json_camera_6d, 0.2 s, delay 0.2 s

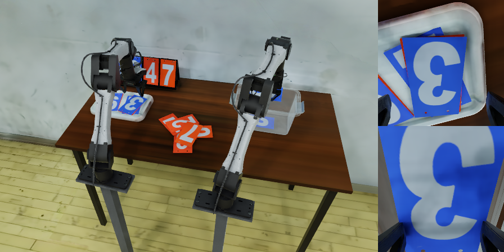R 346 -143 1272, 12 57 81, 25 -81 53, 74. L -265 -161 1448, 8 75 66, 89 24 -38, 96. Camera 943, 0 -74 -68
{"right": {"position": [0.346, -0.143, 1.272], "rotation": [-0.962, -0.140, 0.235, 0.248, -0.811, 0.530], "gripper": 0.074}, "left": {"position": [-0.265, -0.161, 1.448], "rotation": [0.442, -0.618, 0.651, 0.894, 0.239, -0.380], "gripper": 0.096}}

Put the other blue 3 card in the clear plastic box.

{"right": {"position": [0.372, -0.112, 1.315], "rotation": [-0.972, -0.124, 0.201, 0.223, -0.762, 0.608], "gripper": 0.071}, "left": {"position": [-0.265, -0.161, 1.448], "rotation": [0.442, -0.618, 0.651, 0.894, 0.239, -0.380], "gripper": 0.097}}
